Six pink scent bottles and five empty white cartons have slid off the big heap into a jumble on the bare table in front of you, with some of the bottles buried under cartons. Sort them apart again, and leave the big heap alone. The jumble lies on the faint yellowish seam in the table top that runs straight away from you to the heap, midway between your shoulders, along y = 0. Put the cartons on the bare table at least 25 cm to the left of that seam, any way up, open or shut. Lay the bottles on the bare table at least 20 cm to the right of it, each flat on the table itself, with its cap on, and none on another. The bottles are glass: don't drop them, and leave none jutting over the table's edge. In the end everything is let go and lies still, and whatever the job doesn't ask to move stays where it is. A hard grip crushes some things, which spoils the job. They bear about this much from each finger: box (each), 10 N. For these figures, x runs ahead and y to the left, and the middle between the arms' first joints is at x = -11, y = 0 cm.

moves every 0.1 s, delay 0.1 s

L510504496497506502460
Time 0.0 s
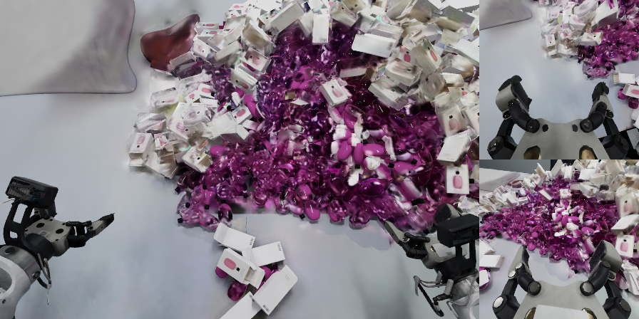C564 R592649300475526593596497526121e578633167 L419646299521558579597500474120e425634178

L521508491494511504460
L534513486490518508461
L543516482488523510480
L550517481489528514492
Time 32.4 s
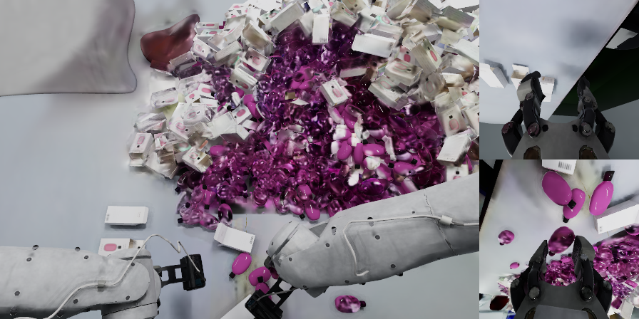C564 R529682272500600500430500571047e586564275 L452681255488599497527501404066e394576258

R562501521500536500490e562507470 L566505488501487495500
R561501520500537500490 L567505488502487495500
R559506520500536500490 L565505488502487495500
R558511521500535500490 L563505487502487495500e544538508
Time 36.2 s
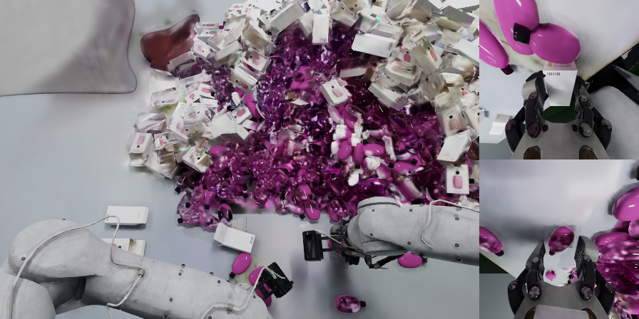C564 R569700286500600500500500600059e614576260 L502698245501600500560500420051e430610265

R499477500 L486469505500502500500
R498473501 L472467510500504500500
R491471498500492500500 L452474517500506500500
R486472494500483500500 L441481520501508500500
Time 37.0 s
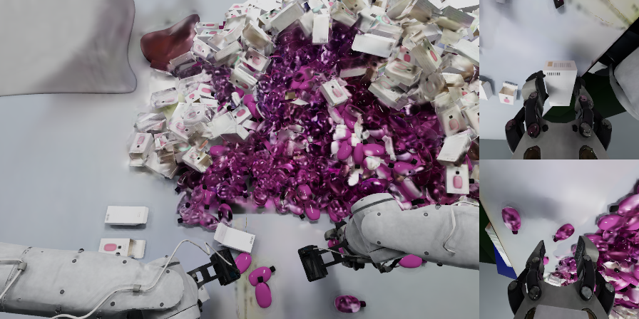C564 R561683281501600499468501595059e615569259 L468683255501600500544499410051e397588258

R470499482499475500500 L431491521500507501500
R471501483499475500500 L432491522501507500500
R470502482498475500500 L431492522501507500500
R470503483499475499500 L430492523501507501500
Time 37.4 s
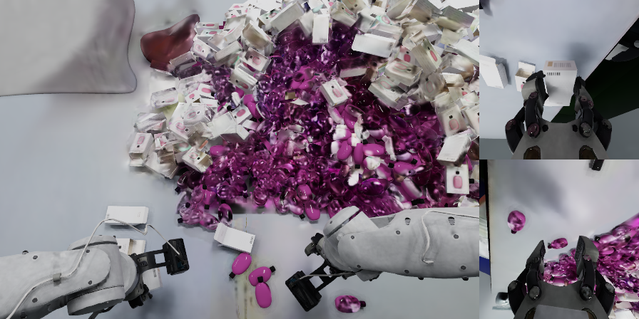C564 R549683275502600498437503578059e607568265 L441680263501600499531499405051e379577237

R470503482499475499500e474508517 L429492524501507501500
R470503481499475499500e473508516 L430492523501507500500
R469503482499475500500 L430492523501507500500
R469502482499475500500 L430491524501507501500
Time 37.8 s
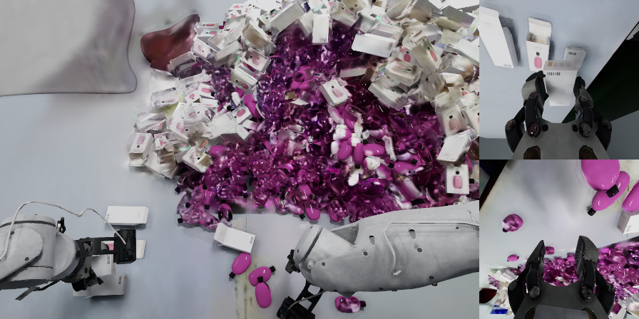C564 R538684269505600498414505551059e596571272 L413677270501600499518499402051e373572220

R470502482499475499500 L430492524501507501500
R470503482499475499500e454493514 L430494524501507500500
R470503483499475499500e450490512 L437509521501507500500
R473502486500474499500 L444524518501506501500
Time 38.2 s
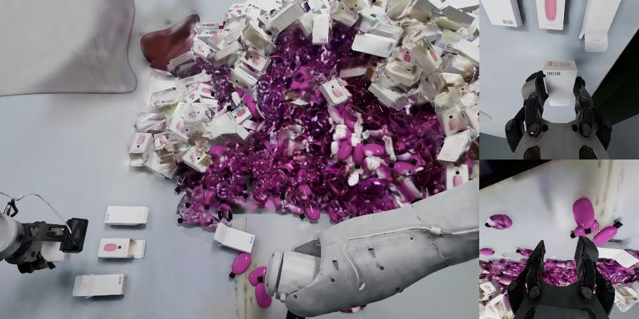C564 R526685261506600498402506518059e582571277 L386676279501600500505500400051e372571215

R475502487501477499500 L468537507499504501500
R475502486500480499500e456492502 L486541502e505517522
R479502487499487500500e458487500 L498534499e504517516
R485501494501494500500 L501527498
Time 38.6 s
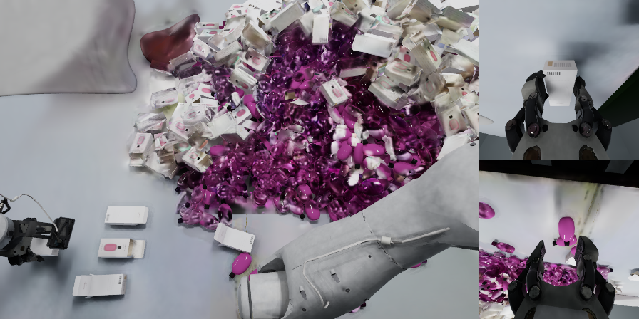C564 R517686255507600500401507488059e566569279 L374689283500600500501500400051e374574222

R494501498 L501514499
R497500499e491496499 L502504501
Re494496499
L501500501
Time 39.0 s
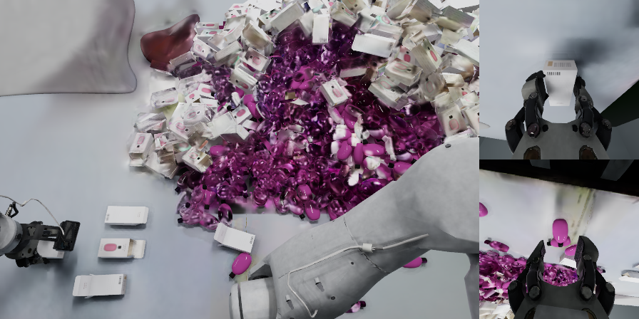C564 R514686254507600501401507485059e560567278 L374693282500600500501500400051e374577225

L501500501
L502500501
L501500501
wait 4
R500508500500499501493 L501505501
R501515501500498502493 L501510501
R502521499499498501495e488506499 L500511499
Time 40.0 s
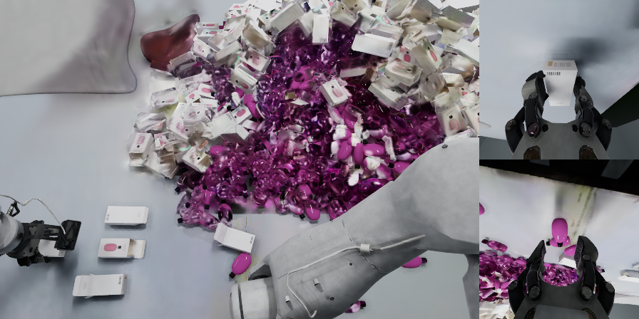C564 R514688255506600502401506484056e559567278 L374694283500600500501500400051e375577225

R503523499e485507499 L499510498
R503521501 L499506498500500500516
R503518500 L500503498500500500516
R501514498 L500501498500500500511
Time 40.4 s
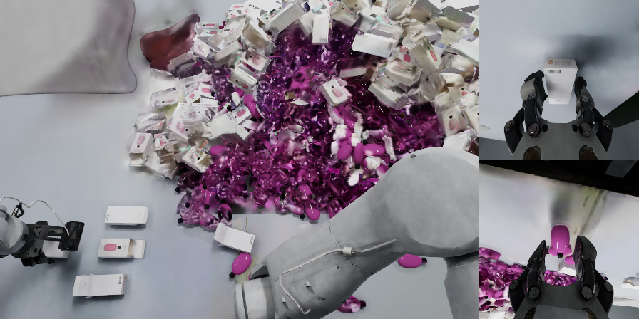C564 R515696255506600501402506483053e555570278 L374697283500600500500500400060e375579227

R501511498
R500506498500500501477
R500503498500500500477
R501501499500500500485
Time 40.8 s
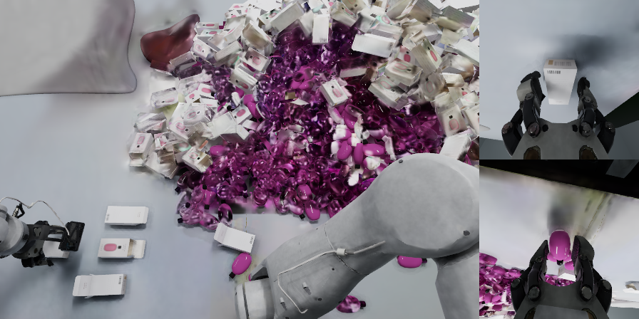C564 R515699255505600501402505483042e554573278 L374698283500600500500500400066e375579227

R501501499499500500492
R500500499499500500492
R501500499500500500492
hold
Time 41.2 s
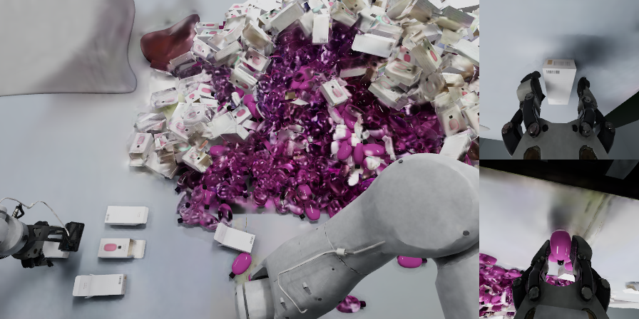C564 R515700255505600501402505483038e554574278 L374698283500600500500500400066e375579227

hold
hold
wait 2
R500490500
R500479500
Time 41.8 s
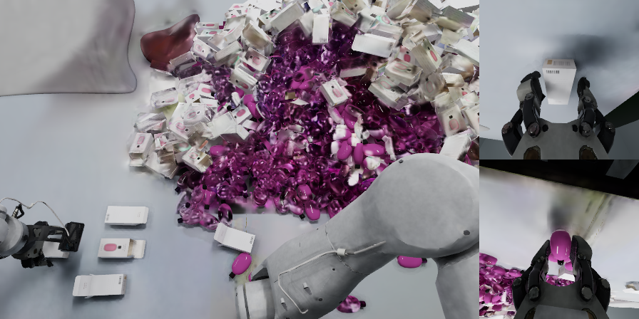C564 R515699254505600501402506483038e555573278 L374698283500600500500500400066e375579227

R508472504498510501490
R517471507497520501490
R526477511496529501490
R529484512495533502490
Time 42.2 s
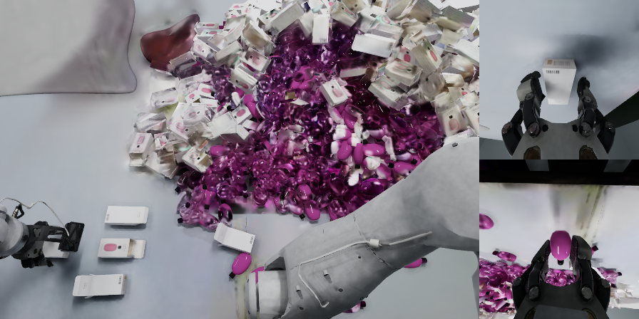C564 R520690255505600496400505502038e565566278 L374698283500600500500500400066e375579227

R534490513495535502490
R535493512495536503490
R536495511496536503490
R536496511496536504490
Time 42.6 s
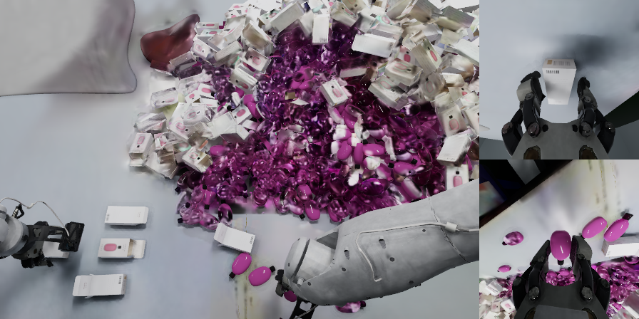C564 R533686259496599487413503550038e587562274 L374698283500600500500500400066e375579227

R536496511496535505490e563503469
R536496511497535505490e562506462
R535497511498536506490
R535498511498536506490
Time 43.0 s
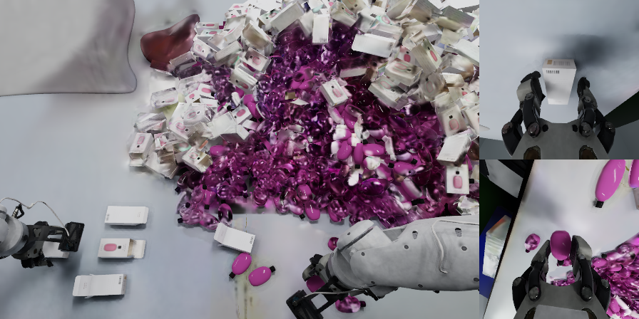C564 R547684263483598487448502585038e610563262 L374698283500600500500500400066e375579227

R535502511499536506490
R534505512500536506490
R530516509500524504490e527520463
R525525508501512502490e513521482
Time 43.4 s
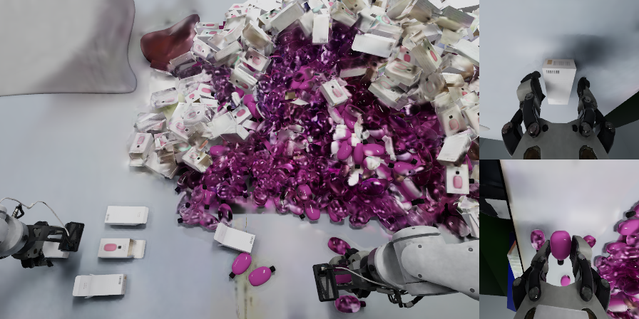C564 R560686268471596497493501600038e626567245 L374698283500600500500500400066e375579227

R513527503500504501490
R505524500
R500518500
R500515500
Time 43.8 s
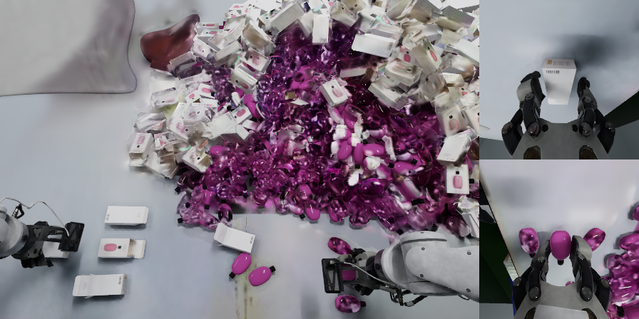C564 R565695269469595500500501600038e627573243 L374698283500600500500500400066e375579227

R499511500
R500509500
R500504501500500500514
R500501501500500500513
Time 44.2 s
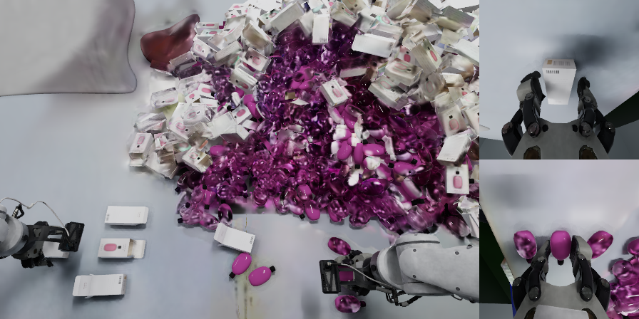C564 R565700269469595499500501600039e626575246 L374698283500600500500500400066e375579227

R499500502501500500510
hold
hold
hold
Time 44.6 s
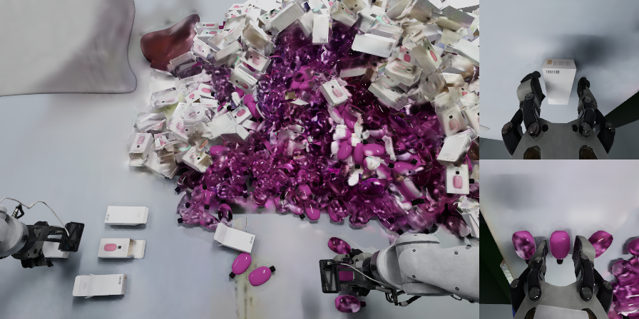C564 R565700269469595500501500600049e626575246 L374698283500600500500500400066e375579227

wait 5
R504490500
R507479500
R502466502500497499494
R495457504501494498494
R469466506502487496500
